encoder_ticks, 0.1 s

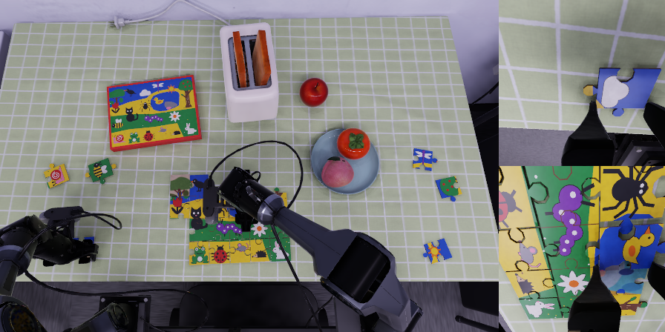R joints 50 121 -88 -3 65 -38, 261 -6 18, -1 -11 -99, 100 -1 -1, 56. L joints 34 90 -35 5 48 27, 142 415 12, -21 -1 -98, 5 -100 0, 55. Camera 149 -3 848, 25 -1 -97, -2 -100 0
2611,3430,1051,2013,2786,1620,56,2433,3074,1652,2102,2592,2350,55

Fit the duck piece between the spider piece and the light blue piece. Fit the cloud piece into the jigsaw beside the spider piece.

2611,3428,1057,2013,2775,1618,50,2433,3074,1652,2102,2592,2350,49
